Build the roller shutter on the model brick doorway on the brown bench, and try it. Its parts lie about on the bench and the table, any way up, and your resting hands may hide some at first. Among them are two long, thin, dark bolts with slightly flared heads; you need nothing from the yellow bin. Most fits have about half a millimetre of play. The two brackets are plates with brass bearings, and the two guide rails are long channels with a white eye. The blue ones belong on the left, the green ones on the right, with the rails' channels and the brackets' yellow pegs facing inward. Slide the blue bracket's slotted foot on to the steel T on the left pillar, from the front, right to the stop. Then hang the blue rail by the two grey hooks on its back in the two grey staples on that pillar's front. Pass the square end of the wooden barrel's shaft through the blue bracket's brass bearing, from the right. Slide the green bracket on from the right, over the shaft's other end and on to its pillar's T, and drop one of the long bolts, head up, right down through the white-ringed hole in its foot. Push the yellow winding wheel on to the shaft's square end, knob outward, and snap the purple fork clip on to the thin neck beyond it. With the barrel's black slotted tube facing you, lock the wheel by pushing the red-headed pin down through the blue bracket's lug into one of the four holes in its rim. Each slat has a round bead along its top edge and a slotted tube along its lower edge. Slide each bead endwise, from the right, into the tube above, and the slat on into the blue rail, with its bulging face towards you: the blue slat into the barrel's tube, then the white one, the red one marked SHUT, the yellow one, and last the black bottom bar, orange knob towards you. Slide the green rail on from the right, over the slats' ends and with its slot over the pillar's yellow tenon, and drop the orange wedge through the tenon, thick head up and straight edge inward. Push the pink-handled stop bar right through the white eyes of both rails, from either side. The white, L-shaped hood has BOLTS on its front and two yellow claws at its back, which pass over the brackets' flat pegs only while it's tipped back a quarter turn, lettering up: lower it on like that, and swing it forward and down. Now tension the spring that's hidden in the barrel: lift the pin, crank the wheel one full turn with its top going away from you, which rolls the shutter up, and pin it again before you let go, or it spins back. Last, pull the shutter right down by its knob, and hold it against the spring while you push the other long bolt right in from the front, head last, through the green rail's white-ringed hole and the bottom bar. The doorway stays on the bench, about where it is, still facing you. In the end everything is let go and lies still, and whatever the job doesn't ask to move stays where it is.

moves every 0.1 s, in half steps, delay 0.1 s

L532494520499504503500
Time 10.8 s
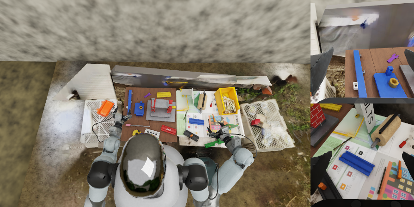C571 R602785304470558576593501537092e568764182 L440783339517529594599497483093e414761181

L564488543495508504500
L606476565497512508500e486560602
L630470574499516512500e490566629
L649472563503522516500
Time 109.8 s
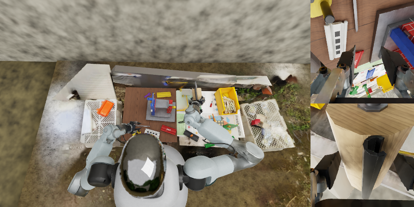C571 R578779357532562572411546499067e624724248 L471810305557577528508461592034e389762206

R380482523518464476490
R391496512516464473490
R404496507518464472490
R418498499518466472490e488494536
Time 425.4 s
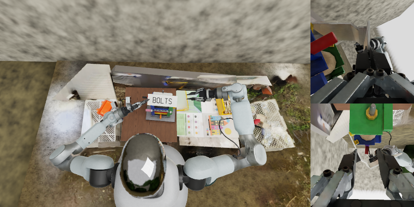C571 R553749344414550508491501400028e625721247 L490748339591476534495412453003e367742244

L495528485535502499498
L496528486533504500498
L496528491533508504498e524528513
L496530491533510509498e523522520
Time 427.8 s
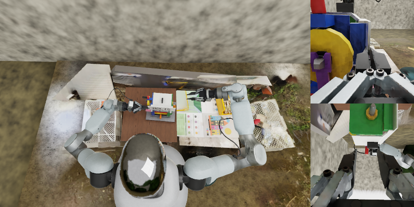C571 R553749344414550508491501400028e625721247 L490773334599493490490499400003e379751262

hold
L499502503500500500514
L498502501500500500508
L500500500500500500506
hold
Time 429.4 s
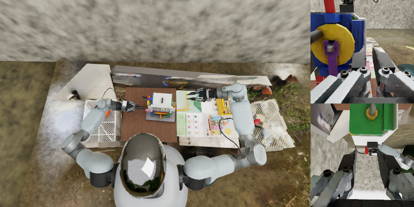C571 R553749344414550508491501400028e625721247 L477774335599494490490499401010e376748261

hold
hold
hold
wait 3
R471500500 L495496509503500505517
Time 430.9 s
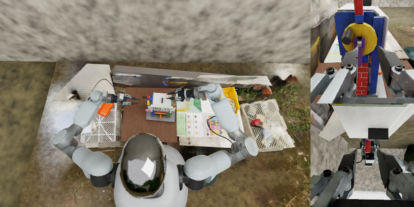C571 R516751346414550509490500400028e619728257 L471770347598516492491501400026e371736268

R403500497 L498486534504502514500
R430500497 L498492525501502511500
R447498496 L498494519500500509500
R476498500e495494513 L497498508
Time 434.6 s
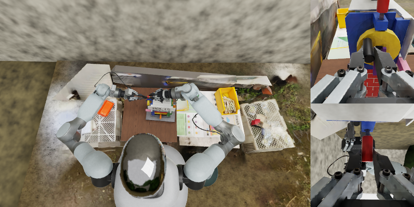C571 R486754346414550508491501400015e609733272 L482770352596528491490502401014e374734277

hold
hold
L502510508
L502522514
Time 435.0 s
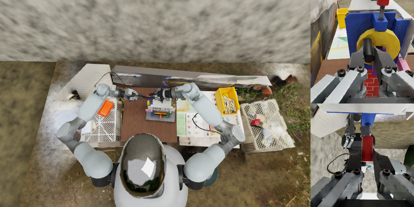C571 R486753346414550508491501400015e609732273 L482770353596527490489503401014e375734277

L501534513
L499538507
L496540497
L497542488
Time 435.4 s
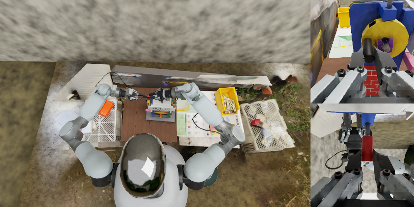C571 R486753346414550508492501400015e609732273 L483774355596527491489503401014e377736278

L496538478
L497534470
L496526462
L498518457
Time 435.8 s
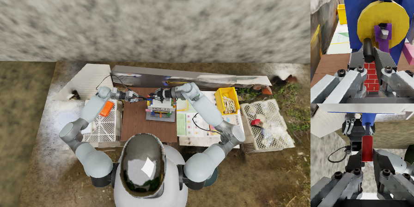C571 R485753346414550508492501400015e609732273 L482780352596527492491503400014e376737276

L497506455
L498494459
L499482465
L499474470
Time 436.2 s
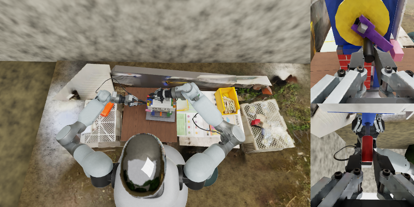C571 R485753346414550508492501400015e609732273 L481781346596528491490503401014e373736272

L500468480
L501464488
L501460497
L502456504
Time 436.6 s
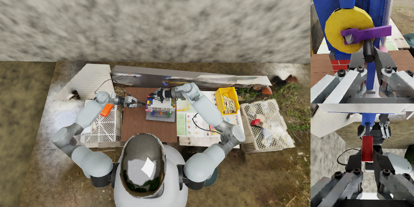C571 R485753346414550508492501400015e609732273 L481777341595529491490501401014e370734269

L503456516
L505458524
L505462533
L505468540
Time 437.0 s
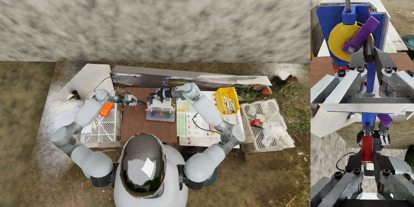C571 R486752347414550508491502400015e609732273 L481772342595529489488501401014e370732270

L504476536
L503486539503496496490
L502496537
L502500537
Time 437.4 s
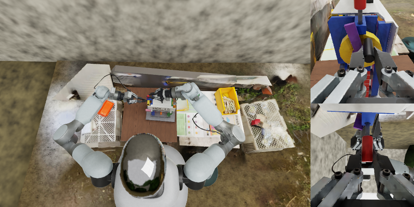C571 R486752347414550508491502400015e609732273 L482769346595528488487502401014e371733273

L500502524
L500506518
L500510518
L500512520e506494513
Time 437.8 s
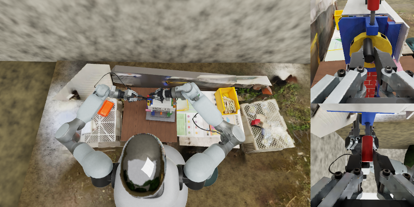C571 R486752347414550508491501400015e609732273 L482769350596527489488502401014e373733276

L500514520e506494513
L499512516
L498510510
L498506505
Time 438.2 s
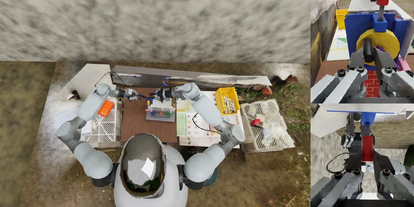C571 R486752346414550508491501400015e609732273 L482770352596527490488503401014e375733278

L498506505
L498506505
L498504505
L499504503
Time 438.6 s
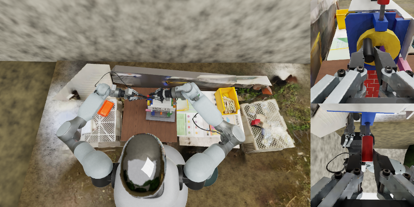C571 R486752346414550508491501400015e609732273 L482770353596527490488503401014e375733278

L499504503
L499504503
L499504503
L498504505
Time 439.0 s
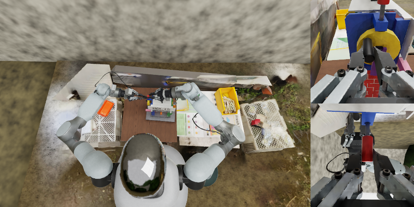C571 R486752346414550508491501400015e609732273 L482770353596527490489503401014e375733278

L499504503
L499504503
L499504503
L499502503
L499502503
R500508500 L499504503
R500514500 L499504503
R500518500 L499502503
R500516500 L499502503
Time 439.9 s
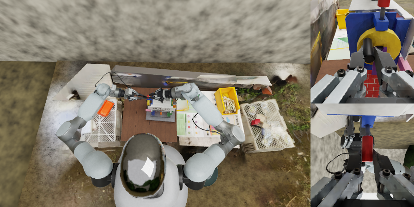C571 R486754346414550508492501400014e610733272 L483770353596527490489503401014e375733278

R500514500 L499504503
R500514500e505490502 L499504503
R500516500e505488502 L499502503
R500516500
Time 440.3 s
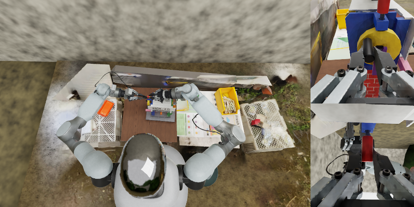C571 R485755347414550508492502400014e610732272 L482770353596527490489503401014e375733278

R500516500
R502514499
R502514499
R500510500
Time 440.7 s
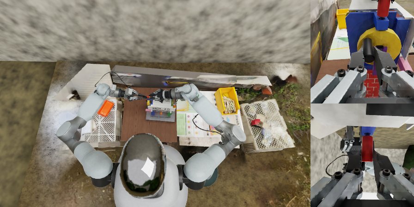C571 R485756347414550508492502400015e610732272 L482770353596527490489503401014e375733278

R500506500
R502506499
R502506499
R500506500
R500506500
R502504499
R502504499
R502504499
R500504500
R500504500
R502508499
R502510499
R500510500
R500508500
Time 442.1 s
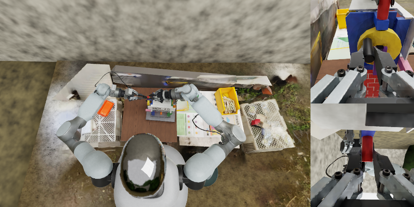C571 R485757347414550508492502400014e610732272 L482770353596527490489503401014e375733278

R502508499
R502508499
R500508500
R502508499
R502508499
R500508500
R502508499
R502508499
R502508499
R502508499
R502508499
R500506500 L500500500
R500504500 L499498498
R502502499 L498498496
L498496496
R500502500499500498517 L498496496500500500517
R500502500499500498517 L498496496500500500517
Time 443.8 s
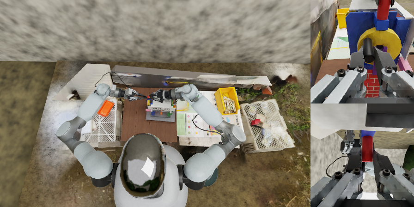C571 R485757347414550508492502400015e610732272 L482770353596527490489503401014e374733278

R500500500500500500514 L498496496500500500514
R500492504501500502506 L504494494499502498506
R500492504 L504494494
R500492504 L504494494
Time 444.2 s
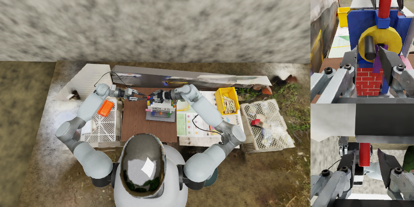C571 R486759346414551507492500400029e610732272 L482771353596528491490502401029e374733277

R498490505 L504494494
R498490505 L504494494
R504488505 L497492495
R508484503 L491492495
R520478504 L478490501
R526472503e520474491 L469488504
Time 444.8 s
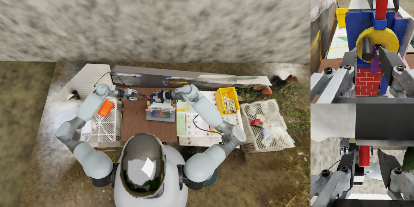C571 R487759345414551507492500400030e611731271 L481770352596528490489502401029e374732277

R548458504e531462481 L443482507
R566450500 L425476509
R544462504 L448482511
R512478507 L484492508
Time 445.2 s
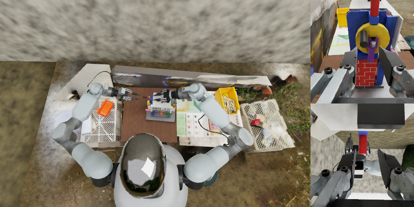C571 R497753345414551507492500400030e616726267 L470767353596528490489502401029e371730275

R496488502 L502496499
R497488504 L502496499
R497488504
R497488504
R497488504
R497488504
R497490504
R499494503
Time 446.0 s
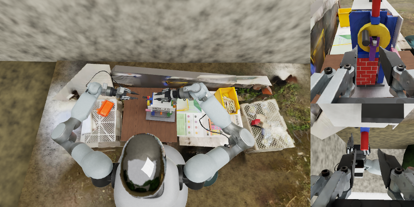C571 R498752345414550507492500400030e617725267 L469767354596527490489502401029e371729275

hold
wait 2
R512496503497512508493
R524492504495522513493
R544500499491532518494
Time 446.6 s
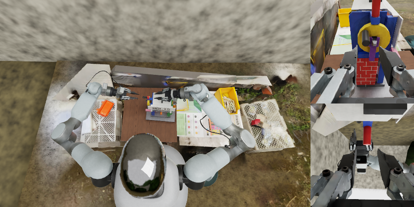C571 R499750346412546512486499401027e618725263 L469767354596527490489502401029e371729275

R552496498488538526500
R561504498485540525500
R561506498485540525500
R562510500485540525500
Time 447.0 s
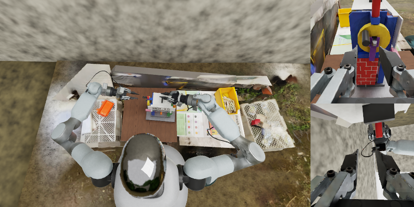C571 R510747348411532534461486409023e625721246 L469766354596527490489502401029e371729275

R564518501482538524500
R566522504480538523500
R566524509478538524500
R563528512478538524500
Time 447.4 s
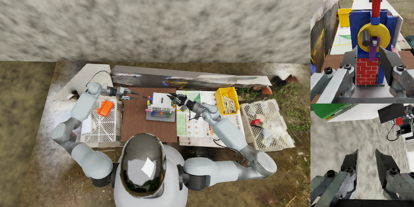C571 R524749350420520556441466427023e630711233 L469766354596527490489502401029e371729275

R562534515478538524500
R558548515476536524500
R553556515474536525500
R546566514474536525500
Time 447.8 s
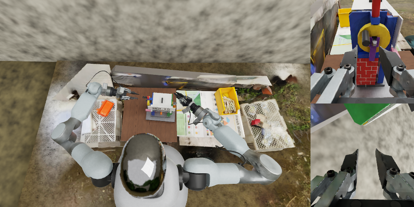C571 R537755355435516574432444452023e631707229 L469766354596527490489502401029e371729275

R538570511475534527500
R529576506475534527500
R527580505475534527500e487560491
R523578498477532531500e484562485
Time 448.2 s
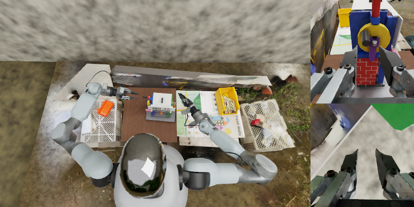C571 R545768358452519586437425481023e630712228 L469766354596527490489502401029e371729275

R530572497478534533500
R532572494478534533500
R531568490480532532500
R533566487480530534500
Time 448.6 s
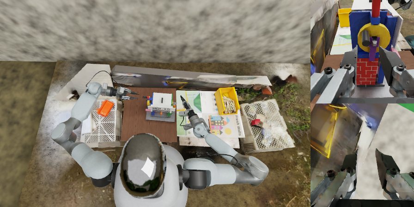C571 R552783357469524592456411508023e626724225 L469766354596527490489502401029e371729275

R535562486481530535500
R538560482481530535500e478546462
R537556480484530536500e474546455
R541554474485532538500
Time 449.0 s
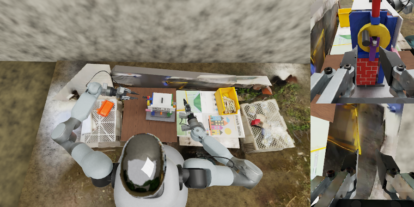C571 R558794355481530594480405526023e623731221 L469766354596527490489502401029e371729275

R544552471487532537500
R546548465487530537500
R548546462487530537500
R551542458488530536500e474518439
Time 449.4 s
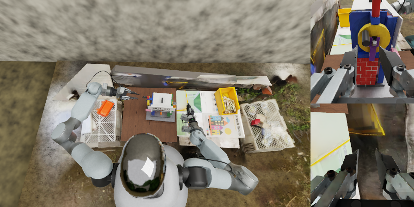C571 R567805348495537593519409537023e618737212 L469766354596527490489502401029e371729275

R551542454489530538500e469518435
R556542450490530540500
R559538448490530540500
R564538443490530540500
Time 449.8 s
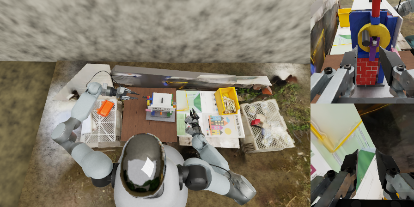C571 R577814338503544590553423536023e614738200 L469766354596527490489502401029e371729275

R565536441492528539500
R570538432495526540500
R572538428495524542500
R577540420494524543500
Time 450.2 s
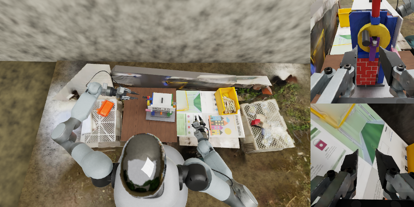C571 R589820326505550587580446526023e610734188 L469766354596527490489502401029e371729275

R579534414495524542500e469472435
R583528404498522543500e462470429
R588524395500524542500
R583518399498520534500
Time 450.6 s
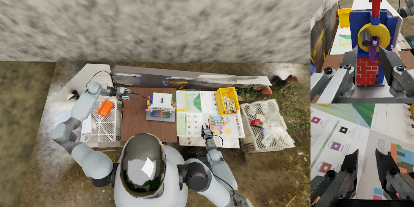C571 R600825312501552585595474515023e606729177 L469766354596527490489502401029e371729275

R569514406498514528500
R553508429498510519500
R541508446499508512500e483488477
R520504473501504506500e487498486
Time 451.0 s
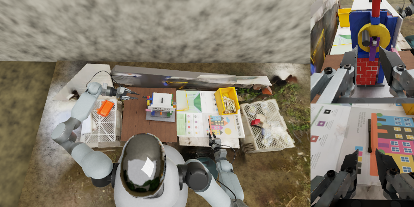C571 R614828294498552585600497504023e602721169 L469766354596527490489502401029e371729275

R512504488
hold
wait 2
R502514523
R500526542
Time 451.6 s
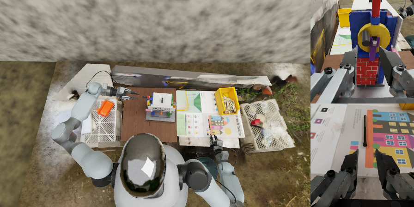C571 R616829292499552585600499502023e601722169 L469766354596527490489502401029e371729275

R498526547
R497524537
R498522529
R500514518
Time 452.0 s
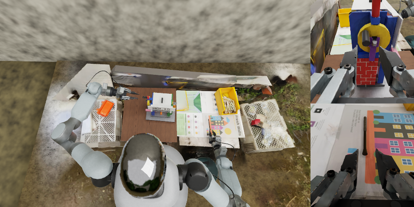C571 R616833300499552586600499502023e602729173 L469766354596527490489502401029e371729275

R500510513
R500512513
R499510516
R500510513
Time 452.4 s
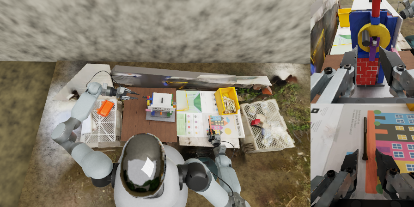C571 R616835303499552586600499502023e603732176 L469766354596527490489502401029e371729275

R498508510
R500508509
R500508509
R500508509e493514503
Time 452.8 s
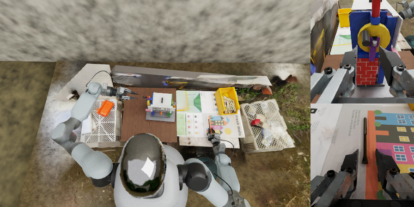C571 R616836305499552586600499502023e603733177 L469766354596527490489502401029e371729275

R498508505e494512501
R498506501
R499506498
R498506496
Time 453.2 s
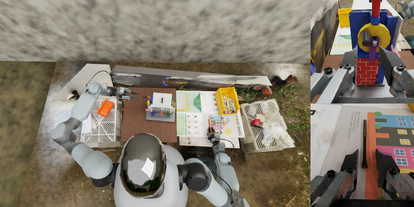C571 R616836307499551586600498502023e602735178 L469766354596527490489502401029e371729275

R498506496
R498506496
R498506496
R498506496
R498506496
R498506496
R498506496
R498506496
R498506496
R498506496
R498506496
R500502496497500499478
R500500496497500499478
R500500496498500501485
R502502495
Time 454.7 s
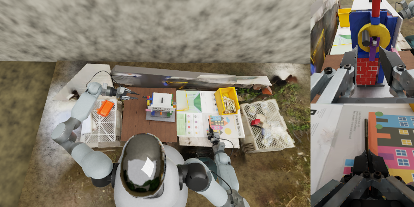C571 R615836307499552585600498502003e602735178 L469766354596527490489502401029e371729275

R503502496
R503502496
R503502496
R503502496
R503502496
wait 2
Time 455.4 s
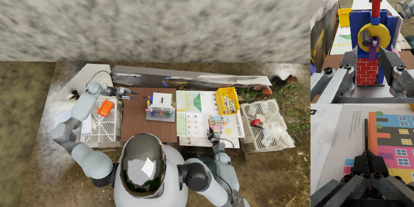C571 R615836307498552585600499503003e603734177 L469766354596527490489502401029e370729274

hold
R498478496 L500506487512500503500
R495454498 L502514471522502505500
R465434505503500507498 L506522451530504508500
R441424515506500513498 L513524443537504507500
R408448512508502521498 L520522440541506507500
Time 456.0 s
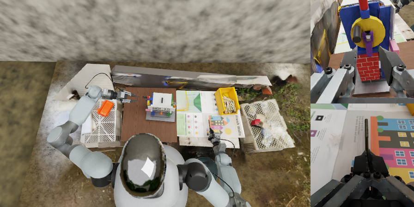C571 R612830304498554584600502501003e602730174 L470769348594533495488520403029e366727269

R388466511507504525498e457518469 L527522441541508507500
R375482506505504529498e449530471 L532520441540508505500
R377480511507502530498 L533520443540508505500
R378480513509502529498 L530520442540508505500
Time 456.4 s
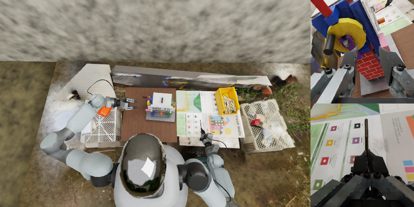C571 R591826304491552585598520498003e595731168 L475774338592539503482548414029e361724260

R379484510506504528498 L530516442539508504500
R379484510506504528498e441536483 L534518446538508502500
R380482512506504528498e435538484 L540516453538510502500
R381484509507504530498 L543514464538510500500
